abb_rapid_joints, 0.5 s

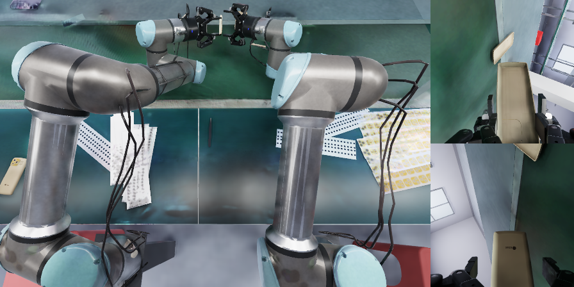R joints 85 -29 69 -189 -38 -92, 888 -32 136, 58 74 -32, -50 1 -87, 83. L joints 71 -32 73 -197 -125 80, 843 -3 157, 52 -79 -32, 50 -2 87, 52. Camera 76 0 769, 39 1 -92, 1 -100 -1
T_ROB_R: MoveAbsJ [85.3,-29.1,69.5,-188.9,-37.9,-91.9], vmax, fine, tool0;
T_ROB_R: g_MoveTo 82.6;
T_ROB_L: MoveAbsJ [71.2,-32.0,72.7,-197.1,-125.3,80.5], vmax, fine, tool0;
T_ROB_L: g_MoveTo 52.2;

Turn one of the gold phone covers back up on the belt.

T_ROB_R: MoveAbsJ [85.9,-28.4,68.4,-188.8,-38.6,-91.2], vmax, fine, tool0;
T_ROB_R: g_MoveTo 82.2;
T_ROB_L: g_MoveTo 12.1;
